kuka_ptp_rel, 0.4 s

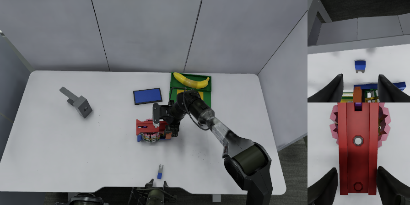R joints 32 120 -95 14 65 -68, 349 -32 114, -4 25 -97, 100 8 -2, 46. L joints -91 111 -46 67 47 43, 133 -4 45, 65 -11 -76, 17 99 0, 42. Camera 17 27 952, 46 0 -89, 3 -100 2

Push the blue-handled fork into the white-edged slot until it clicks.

R: PTP_REL {A1 -0.06, A2 0.22, A3 -0.21, A4 0.01, A5 0.04, A6 -0.17}
R: GRIP(0.0)
L: PTP_REL {A1 1.67, A2 1.86, A3 0.22, A4 3.06, A5 -1.51, A6 -2.26}
L: GRIP(41.0)
